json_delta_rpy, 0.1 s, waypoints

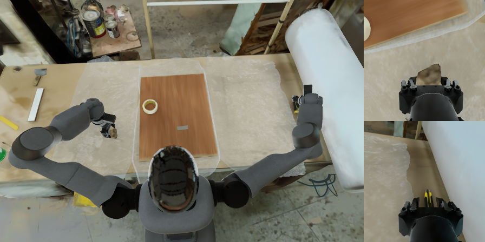R 603 -815 108, 61 -34 -72, -22 -94 26, 46. L 438 371 77, 8 -3 -100, -96 27 -9, 65. Camera -144 -11 1209, 49 -3 -87, -6 -100 0

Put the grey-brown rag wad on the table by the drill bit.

{"right": {"position": {"x": 0.4, "y": 0.1, "z": 0.6}, "rotation": {"roll": 0.3, "pitch": -0.3, "yaw": 0.1}}, "left": {"position": {"x": 0.6, "y": 0.5, "z": 24.3}, "rotation": {"roll": 0.1, "pitch": -0.4, "yaw": -0.4}, "grip": 0.24}}
